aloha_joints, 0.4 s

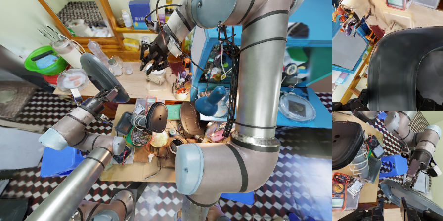R joints 93 -48 17 -41 -46 -14, 639 95 478, -25 69 -68, -8 69 72, 30. L joints 85 -86 126 -207 -105 -25, 608 274 387, 92 -34 -20, 21 85 -48, 74. Camera 305 -13 790, 41 3 -91, 3 -100 -2
[1.489, -1.497, 2.193, -3.615, -1.838, -0.435, 0.84, 1.626, -0.837, 0.290, -0.717, -0.797, -0.252, 0.34]

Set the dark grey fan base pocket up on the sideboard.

[1.509, -1.501, 2.150, -3.437, -1.812, -0.210, 0.38, 1.647, -0.874, 0.356, -0.916, -0.821, -0.287, 0.34]
